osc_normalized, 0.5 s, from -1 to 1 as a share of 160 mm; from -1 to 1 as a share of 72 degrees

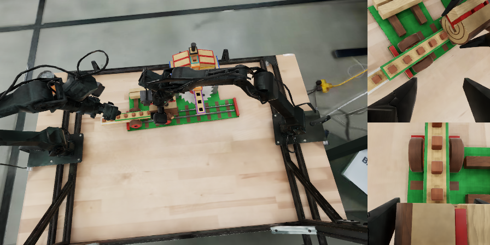R 112 96 97, -3 51 -86, 100 5 0, 69. L 74 219 191, 15 -51 -85, -50 -78 38, 45. Camera -261 -15 890, 36 -2 -93, -9 -100 -2

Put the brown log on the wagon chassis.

[-0.001, 0.007, 0.036, 0.010, 0.002, -0.002, -1.00, 0.089, 0.355, -0.256, 0.047, -0.151, -0.332, -0.34]
